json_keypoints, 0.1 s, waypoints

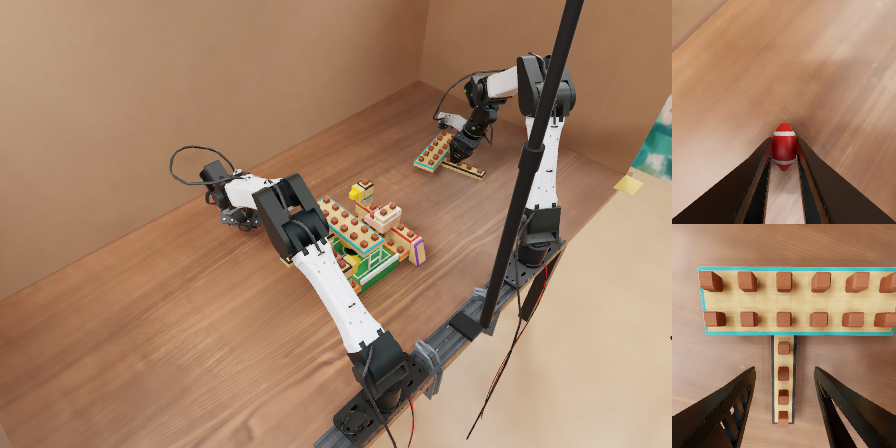R 358 -454 48, 26 5 -96, 24 -97 1, 61. L 579 138 22, 37 -44 -82, -76 -65 0, 25. Camera -251 601 912, 52 -48 -70, -68 -73 0
{"right": {"points": [326.5, -460.7, 164.0, 348.1, -415.2, 47.9, 367.5, -493.3, 48.7]}, "left": {"points": [534.1, 190.9, 120.1, 561.4, 123.5, 22.1, 595.9, 152.7, 22.0]}}

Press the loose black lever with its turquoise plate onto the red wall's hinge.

{"right": {"points": [330.7, -461.4, 133.6, 350.7, -415.6, 17.5, 369.8, -493.2, 17.6]}, "left": {"points": [534.8, 191.4, 146.5, 562.8, 125.6, 48.0, 594.0, 151.7, 47.9]}}
